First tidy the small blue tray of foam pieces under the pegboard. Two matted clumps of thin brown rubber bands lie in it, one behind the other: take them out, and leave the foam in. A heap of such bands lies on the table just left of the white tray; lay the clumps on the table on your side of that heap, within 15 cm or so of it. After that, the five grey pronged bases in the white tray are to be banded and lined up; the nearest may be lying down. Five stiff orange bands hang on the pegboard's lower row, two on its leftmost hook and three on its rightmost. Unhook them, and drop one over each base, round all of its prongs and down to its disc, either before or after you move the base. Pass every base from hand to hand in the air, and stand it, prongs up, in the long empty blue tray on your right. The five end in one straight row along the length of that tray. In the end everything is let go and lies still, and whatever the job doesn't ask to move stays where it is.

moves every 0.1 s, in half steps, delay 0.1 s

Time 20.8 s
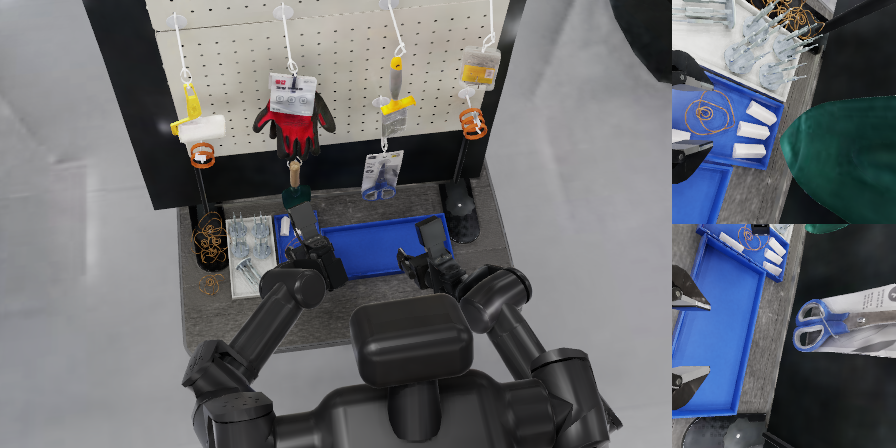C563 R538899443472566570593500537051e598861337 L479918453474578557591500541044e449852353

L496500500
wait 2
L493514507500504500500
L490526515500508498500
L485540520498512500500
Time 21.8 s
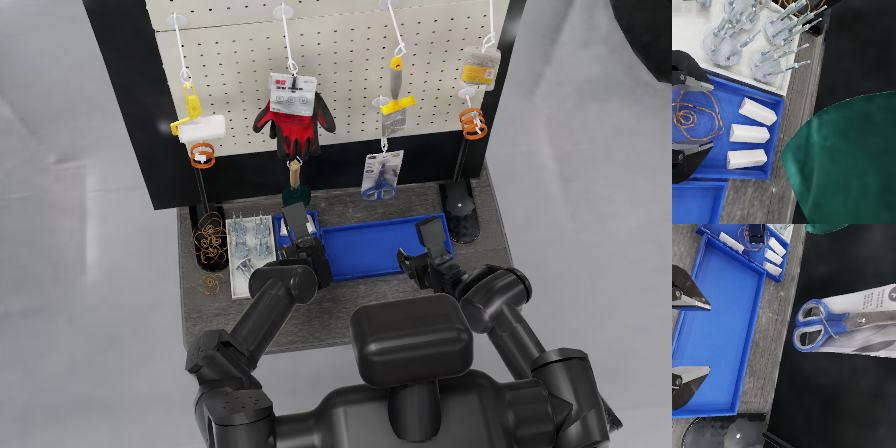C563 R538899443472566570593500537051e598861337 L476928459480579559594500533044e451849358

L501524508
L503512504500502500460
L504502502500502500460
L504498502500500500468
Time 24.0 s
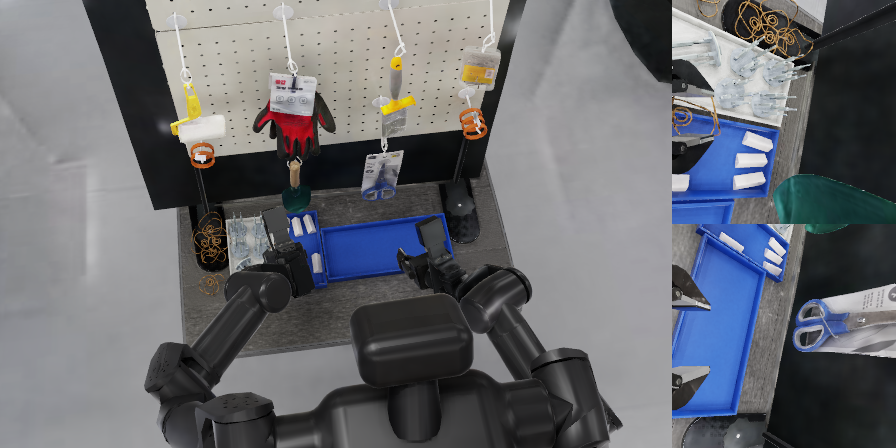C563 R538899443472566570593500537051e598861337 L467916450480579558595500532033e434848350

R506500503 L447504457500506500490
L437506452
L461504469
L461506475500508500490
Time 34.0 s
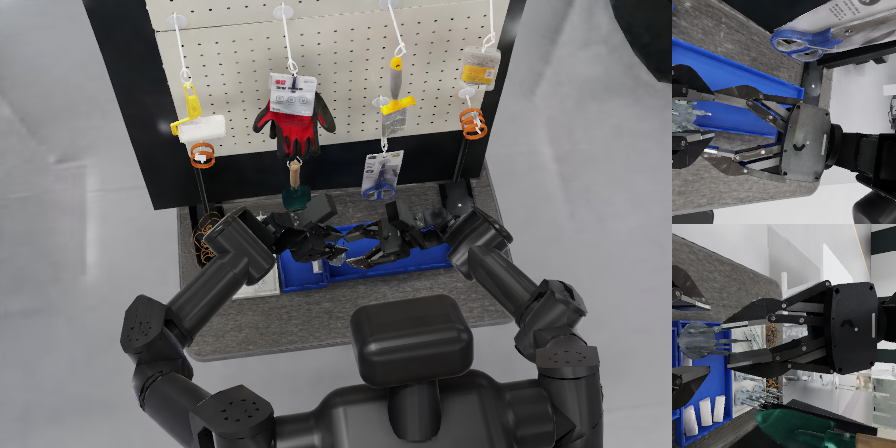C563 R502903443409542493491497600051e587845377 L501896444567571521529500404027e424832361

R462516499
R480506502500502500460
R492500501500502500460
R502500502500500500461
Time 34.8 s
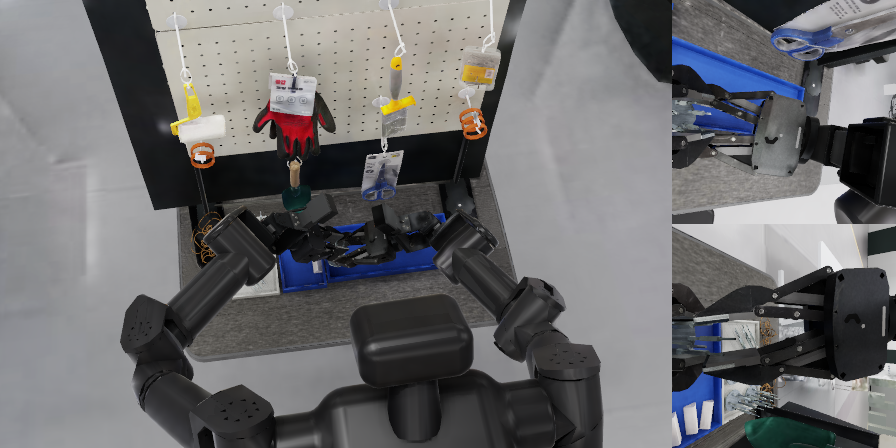C563 R496905443409541493491497600029e579844379 L501896444567571520529500404027e424832361

L500498500500502500519
L500498500500500500517
L502502498500500500505
hold
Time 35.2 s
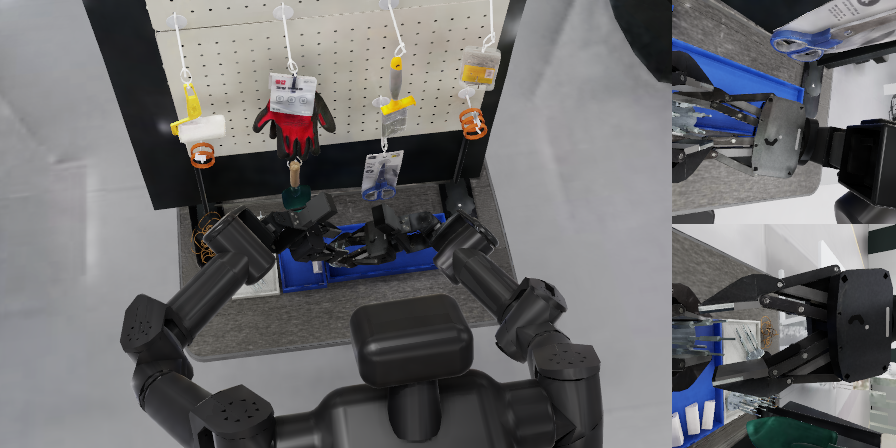C563 R496905443409541494492497600029e580845378 L500896444567571520529500404044e424831361

hold
hold
L494494497
L489488495
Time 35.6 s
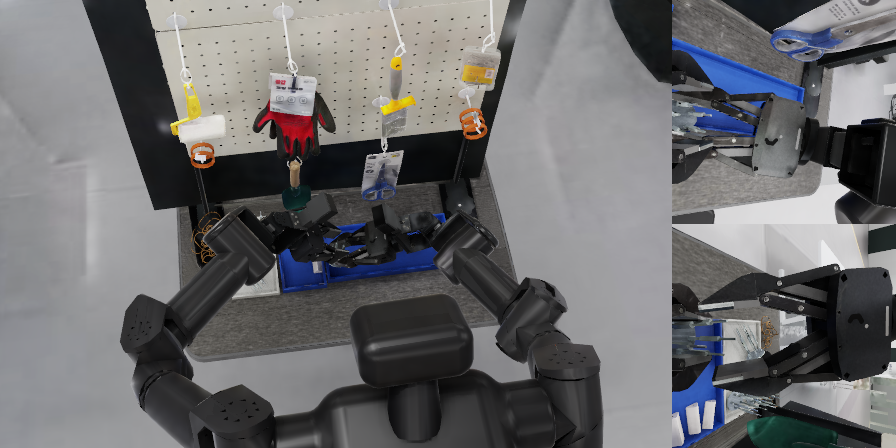C563 R496905443409541494492497600029e580845378 L501896444568571520529500404044e424831361

R516500502500502500490 L474476495
R532500504500506500490 L466468496
R529504512500522500490 L450472500502494500500
R516504514498534498490 L436480500500490500500
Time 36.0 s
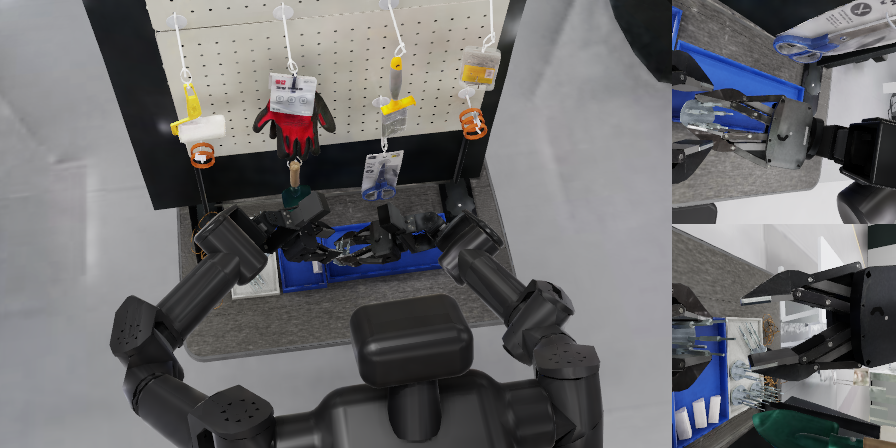C563 R499905445409541499497497600029e584846377 L496891442568571520529500404044e420829359

R505504505496534498490e558514467 L427500505500486500500
R502502504498534500490e546510473 L426514509500484500500
R500506498498518498490 L453514506500488500500
R498504498498518498490 L448514510500488500500
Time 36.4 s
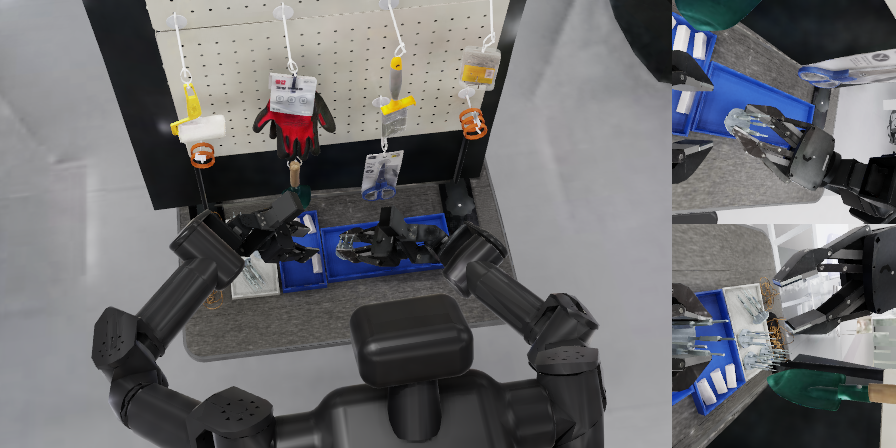C563 R500905448412542520521498598029e594849371 L483892443566571526537500407044e414828354

R497502512498530498490 L438516513500486500500
R496500502498520500490 L446516510500486502500
R496502500498520500490 L450518510500486500500
R499500512498532498490 L442522513500484500500
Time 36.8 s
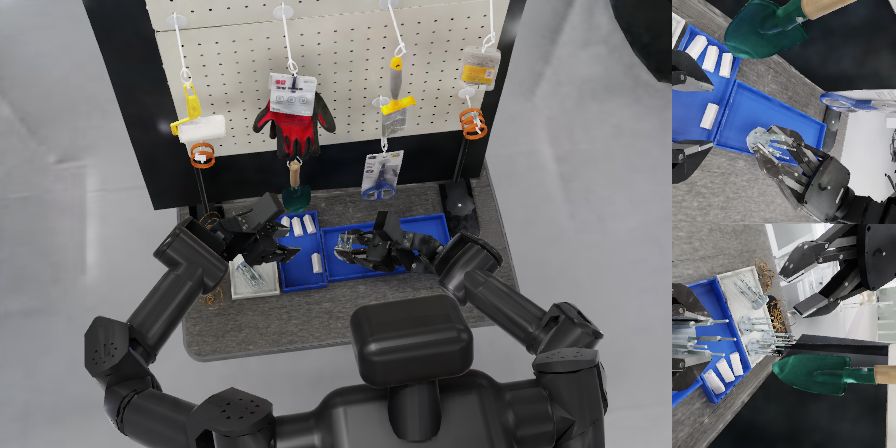C563 R500906449417544534537499593029e596851367 L474894445563571532544500410044e412828351

R494500503498522500490 L448520510498488502500
R490500501498520502490 L454520513498488500500
R495504511498530500490 L447526520500484498500e505516491
R490502503498520502490 L456524513500486500500e505516491
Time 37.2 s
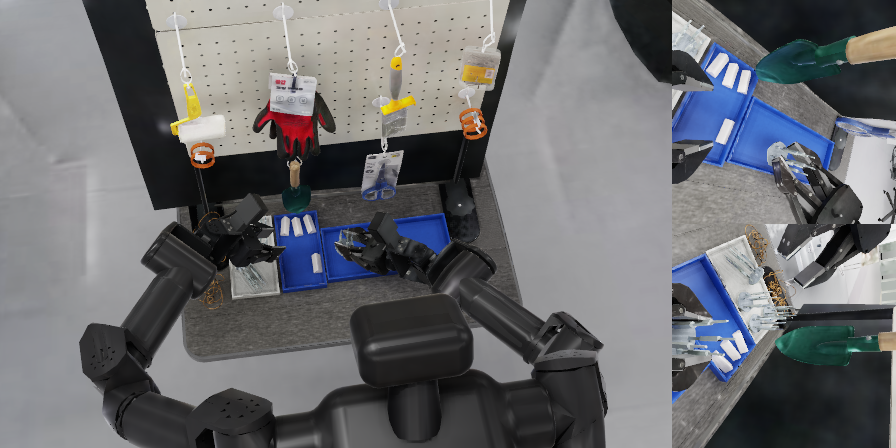C563 R501907452426546550555499583029e595853363 L465898448560571537552500415044e412829350

R488510501498520502490 L464526512500488500500
R495518511498530498490 L461530519500486500500
R490516503496520500490 L466526516500488500500
R490522501498510502490 L478516511500492500500
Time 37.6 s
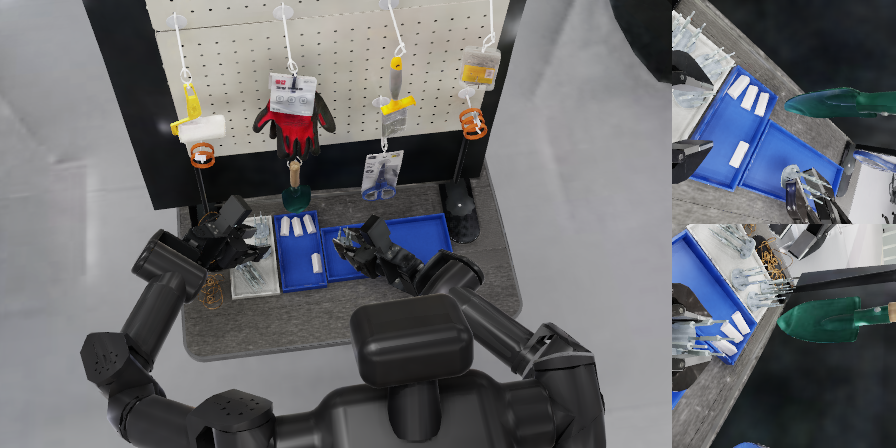C563 R500909454436547561569499573029e590856360 L457904451557571542560500420044e414832349

R497530508500510500490 L483512510500494500500
R494534503498510500490 L483514510500494500500
R492526501498506500490e487496510 L487512508
R494518501500504500490e496494516 L489508507500496500500
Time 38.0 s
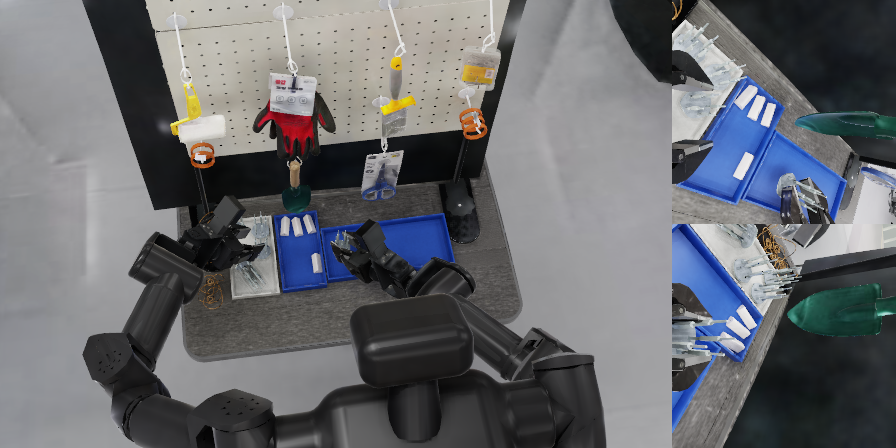C563 R499914455440547565574501567029e586857359 L454907452555571544563500422044e415833350

R499512506 L491504505
R499510506 L493504505500496500500
R498512504 L494504503
R492512501 L494506503
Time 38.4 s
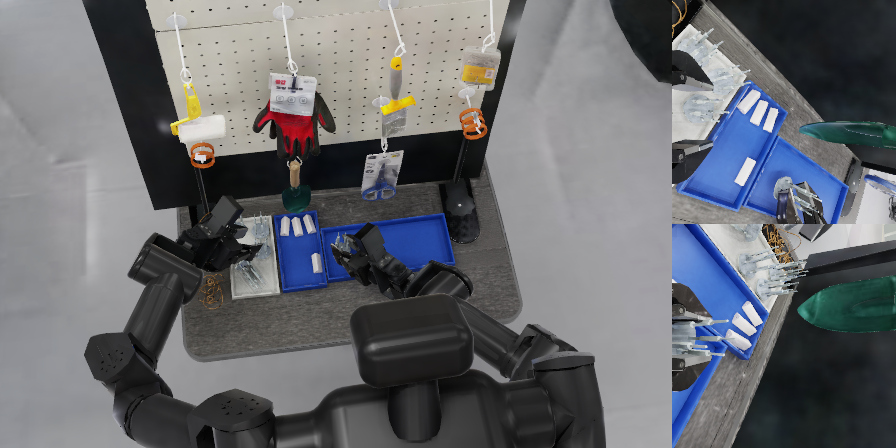C563 R499918455442547566575500566029e585856361 L452908453555571545564500423044e416833350

R494512501 L491506505500496500500
R494506501e499494512 L496502503
R496500502e503494512
R499496506
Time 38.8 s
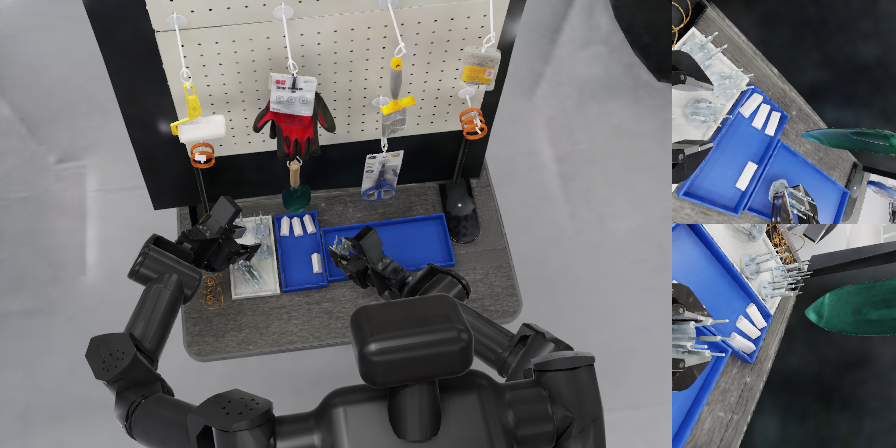C563 R498920455441547566575501566029e584856361 L452909453554571546565500424044e416833351

R502496504
hold
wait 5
R498512502 L507512507
R500526504500500498490 L516524516
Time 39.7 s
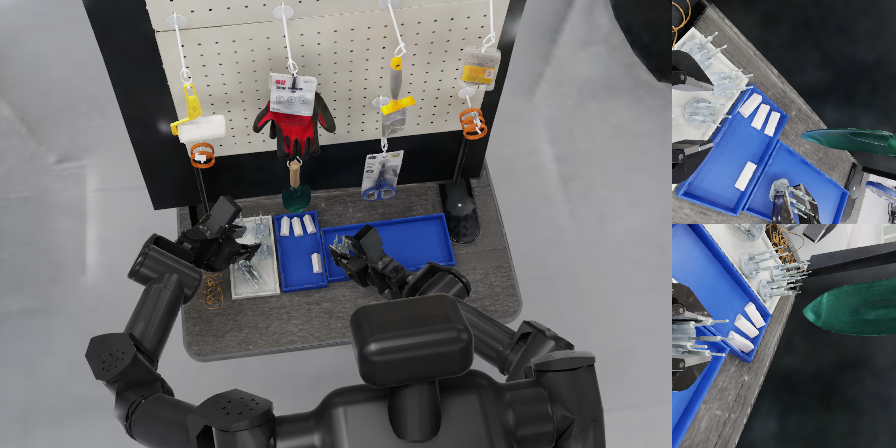C563 R498920455441547566575500566029e584856362 L452909454554571546566500424044e417834351

R496534502 L528534521
R494530501500500496490 L529536524
R496524502 L526534519
R496518500e486492514 L522528517
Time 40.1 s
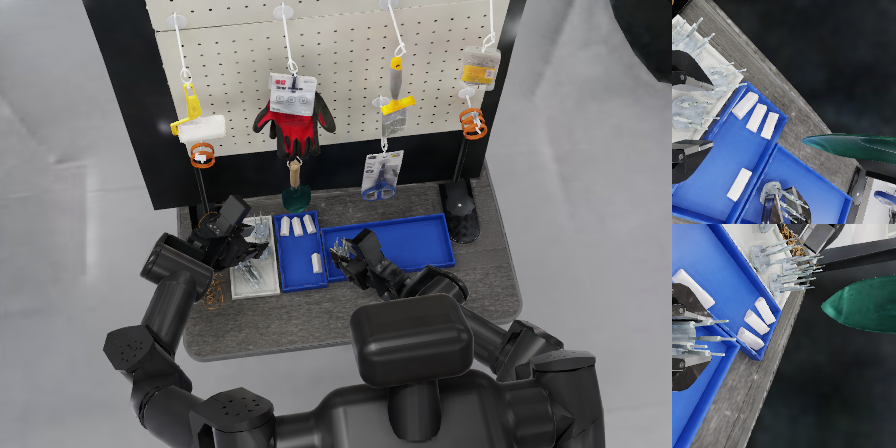C563 R499926456443548566575498566029e580855363 L456915458554571546566500425044e423836356

R496510500e495494511 L511516509500502502460
L505504505500502502460
L500500502500500500468
L502500500500500500475
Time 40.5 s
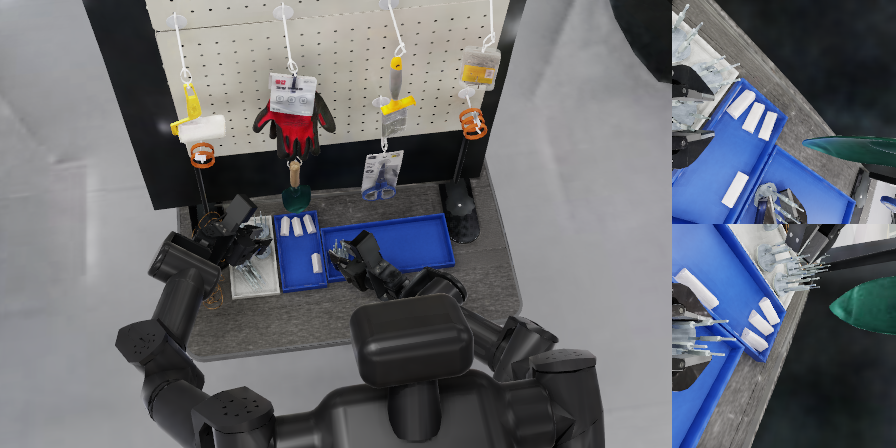C563 R498927456443548566575498566029e578855365 L458918459554571546565500424027e428837358

L502500500500500500475
L502500500500500500475
R500500500500500500516
R500500500500500500516
R500500500500500500514
hold
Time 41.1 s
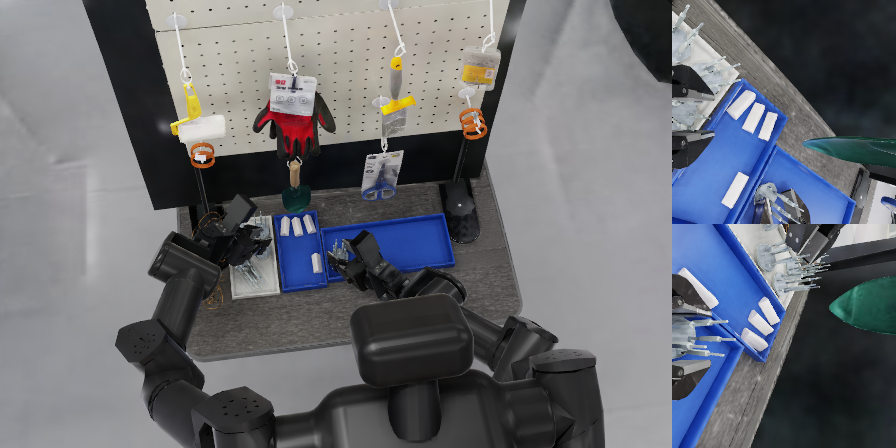C563 R498927456443548566575498566041e578855365 L458918459553571546565500424027e428837358

hold
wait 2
R509492489 L500492500
R519486478 L500482498
R534474466 L496466498
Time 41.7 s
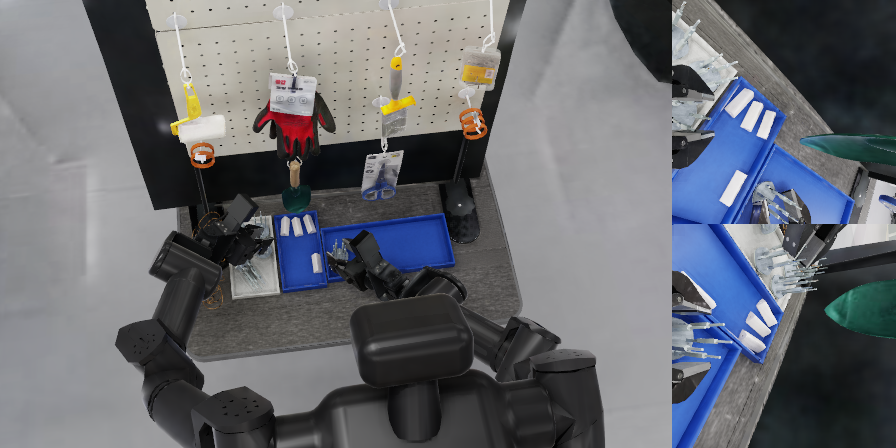C563 R498926455442548566575498566044e581855364 L459917459554571546565499424027e427837358

R539464458 L497456496
R530442471498496500500 L505446489502504500490
R518428484498494500500 L514440482502508500490
R510430497502482500506 L528444469502512500490
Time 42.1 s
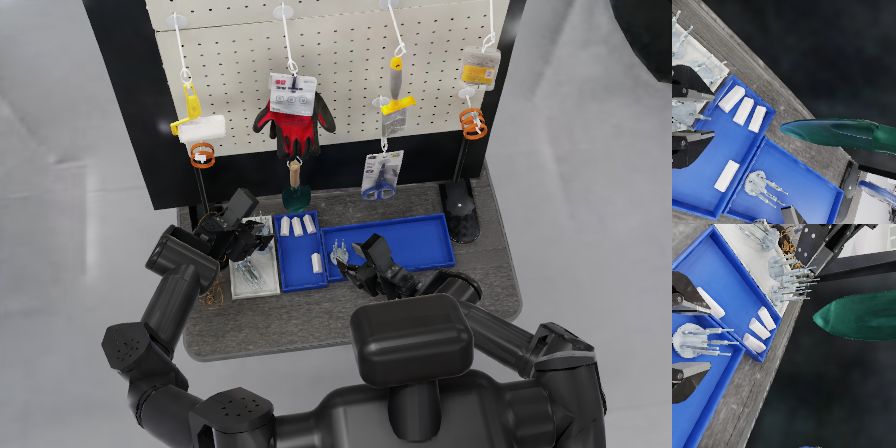C563 R503917449441549565574499568044e594855361 L460908457554571545564499423027e421834355

R508446497502470502506 L541452461502516500490
R514468500500466500505 L551464460500520500490
R512476499502464498500 L557474463500520500490
R510488503502478498500 L535484480500512500490
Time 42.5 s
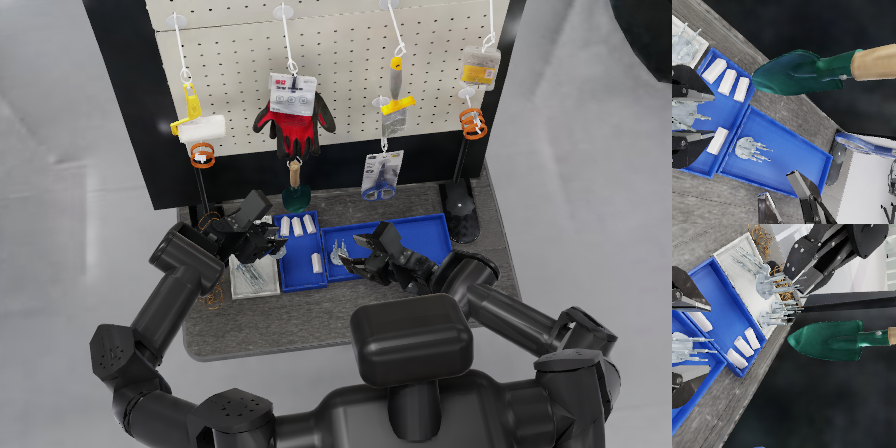C563 R504907447428548550557500582049e603850364 L470900450560571539555500416027e415832352

R512492503502480498500 L538490486500512502490
R507492495500470500500 L552490484500516502490
R512494503500480498500 L548490488502512500490e513510506
R511492505500480498500 L545494491500512500490e517512508
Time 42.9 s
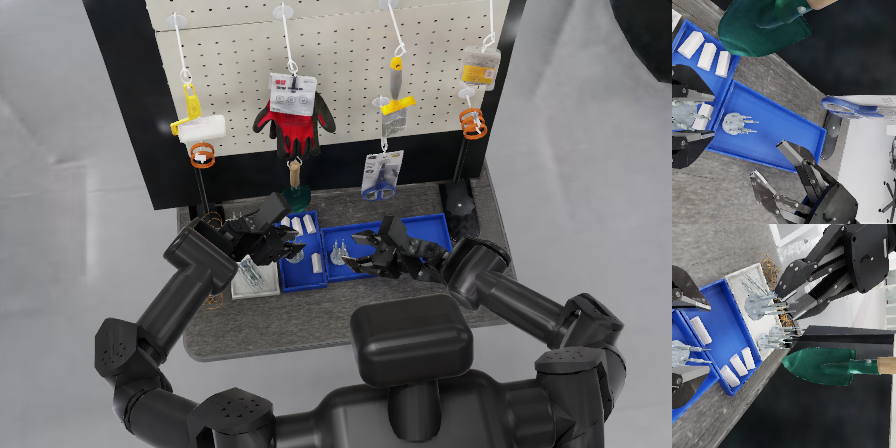C563 R505905446420547536541500591050e605847368 L479897447563571533546500411027e416832353

R507492495500472500500 L556496491500514500490
R509494505502482500500 L547494496500512500490
R509494505500482498500 L539496497500510500490
R506494497500478500500 L536498498500510500490
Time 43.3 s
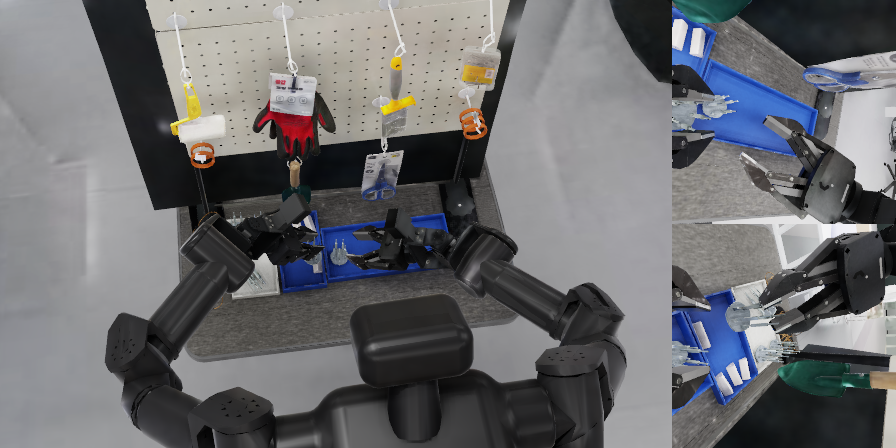C563 R506903446415547523526500596050e605844372 L488896445565571527539500408027e420833355

R504490502502480500500 L539500497500510500490
R502498500500488500500 L522500501
R502496500500486500500 L518498500502504500490
R502496498500482500500 L516500500500506500490
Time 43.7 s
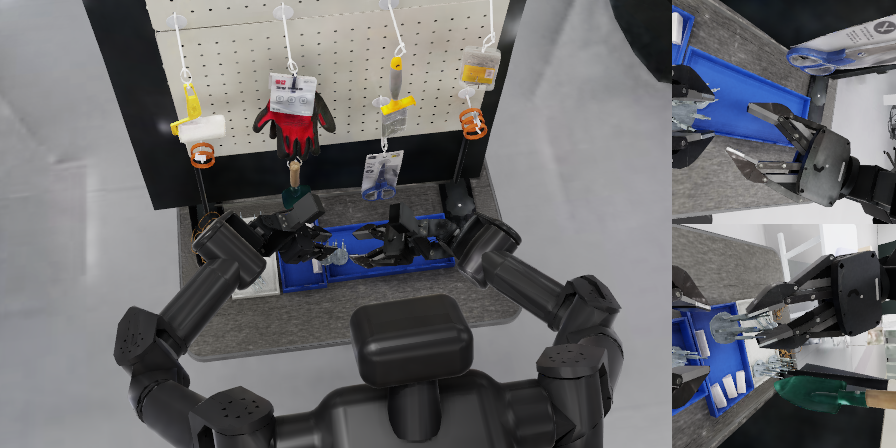C563 R507902445413547512513500599050e603842375 L495896444567570524534500406026e423834358

R504494502500484498500 L518500500
R502494500500488500500 L514500502502504502490
R502494500502490500500 L510500501
R502496498500486500500 L510500499500504500490
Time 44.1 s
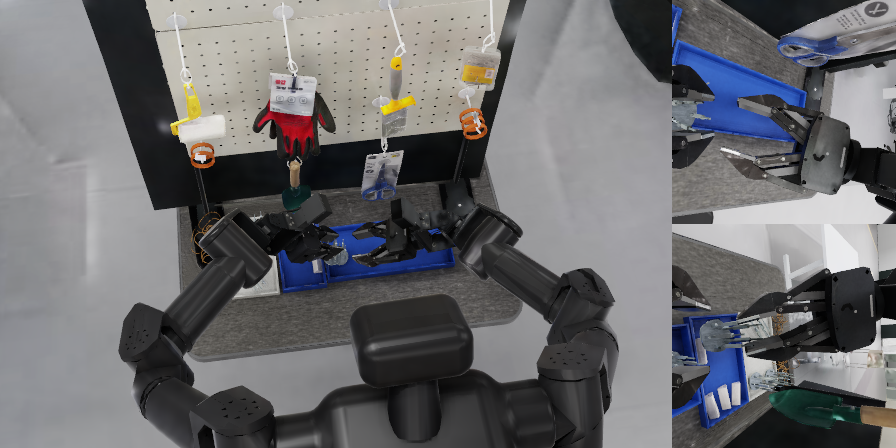C563 R507901444412547502503500600050e600841378 L498896444567571522531500405026e424834359

R502494498500482500500 L514498500
R502494502500484500500 L510500501
R500498502500492500500
hold
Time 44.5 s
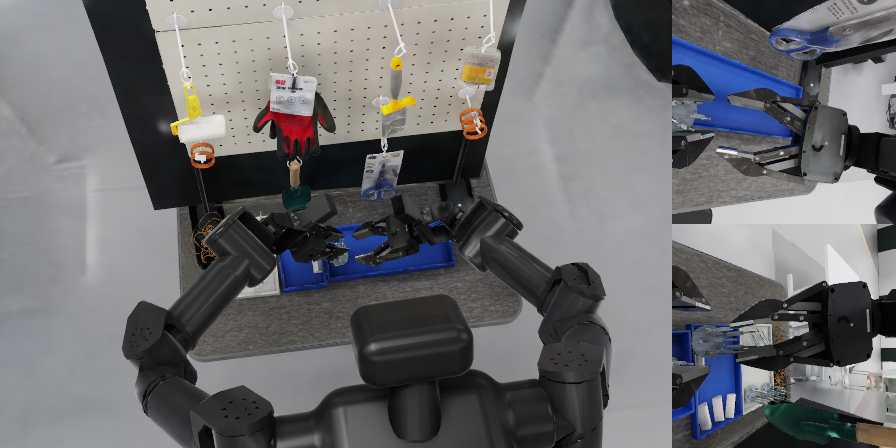C563 R508900444412547493492500600050e597840380 L501896444568570520529499404026e425834360

hold
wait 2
R484506500502500502500
R470512500503500506500
R458518499503502508500
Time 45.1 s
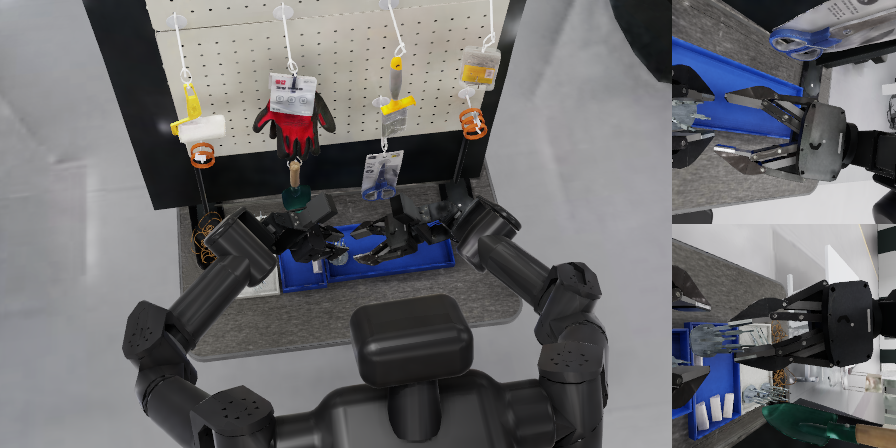C563 R507900444412546492491500600050e595840381 L501896444568570521529500404026e425834360

R454522496501502506500
R458520495
R464516496
R480508500500500500460
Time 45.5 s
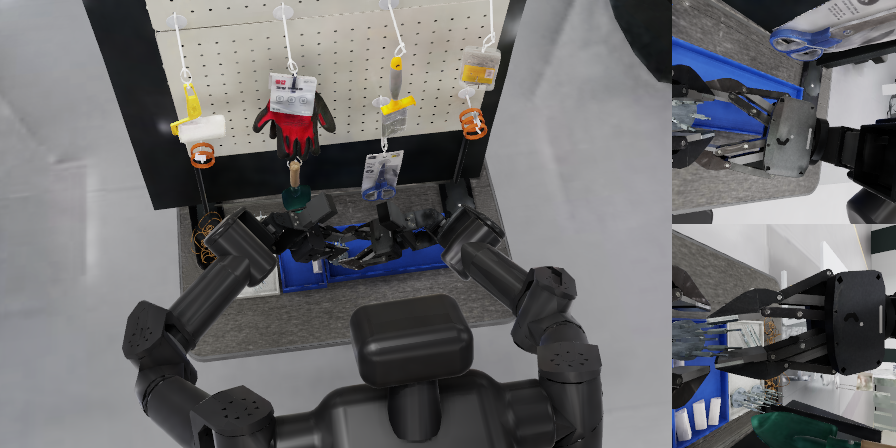C563 R498904444410543493492498600050e585842381 L501896444568570521529500404026e425834360

R492502501500500500460
R500498502500500500461
R498498500500500500471
R498498500500500500471
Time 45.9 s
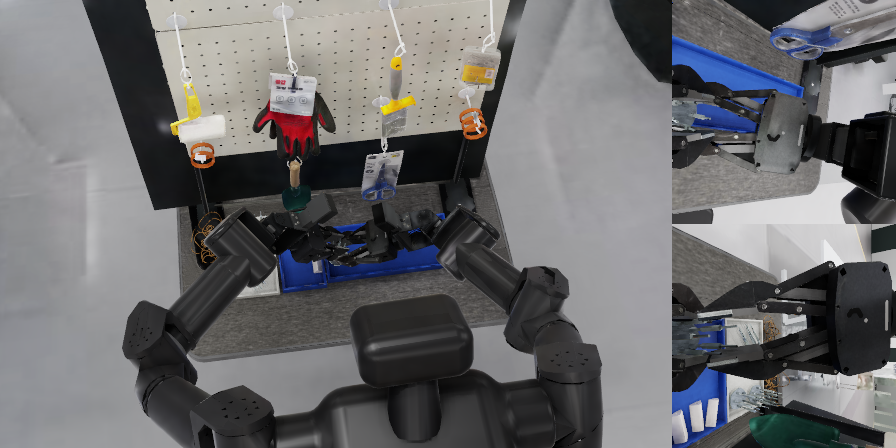C563 R497905444410543494492498600030e582842381 L501896444568571520529499404026e425834360

R498498500500500500471
L500500500500502500519
L500500500500502500519
L500500500500500500516
